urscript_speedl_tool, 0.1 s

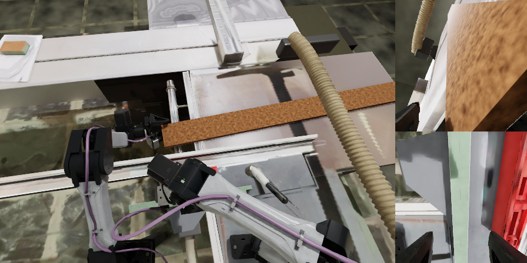R -3 606 65, 1 100 0, -15 0 99, 48. L -114 748 363, 97 12 23, 0 88 -47, 70. Camera 760, 2 91 42, 100 -3 0

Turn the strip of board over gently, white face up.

speedl(in_tool([0.000, 0.000, 0.000, 0.00, 0.00, 0.00]), a=5) # right
rq_move(117) # right
speedl(in_tool([0.000, 0.015, 0.000, -0.02, -0.03, -0.15]), a=5) # left
rq_move(175) # left
